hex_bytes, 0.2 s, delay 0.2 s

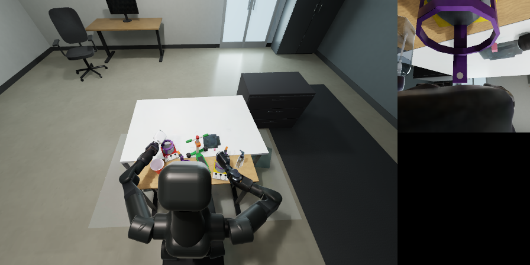R 183 1006 606, 29 57 77, -94 0 35, 53, tips -55 86 167, -60 155 180, -50 91 113, -69 94 108, -86 95 101. L -313 1019 767, -48 72 49, 62 -11 78, 21, tips -5 118 151, -4 164 160, 16 107 102, 27 112 103, 43 113 105. Camera 1141, 0 78 63, 100 0 0

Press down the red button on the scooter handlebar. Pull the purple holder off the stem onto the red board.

8008008008008008004DD8008008008008008008008008008008008008008008007FF7FB7FD80B7FD8035C37FE7B88117FE8CC7FC800800800800800800800800800
